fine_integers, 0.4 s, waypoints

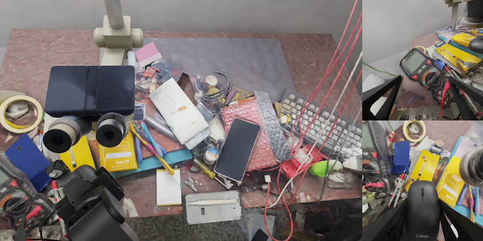R 428 64 112, 50 33 -80, 61 -79 5, 60. L 378 236 124, 94 1 -33, -11 -94 -33, 99. Camera 353 -79 634, 38 -13 -91, -9 -99 11
42826,6374,11218,-26781,-9485,-9136,6004,37800,23646,12386,-23669,4161,-16790,9933

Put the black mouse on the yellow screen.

46814,10697,9763,-26128,-10846,-8660,5390,37800,23646,12386,-23669,4161,-16791,9933
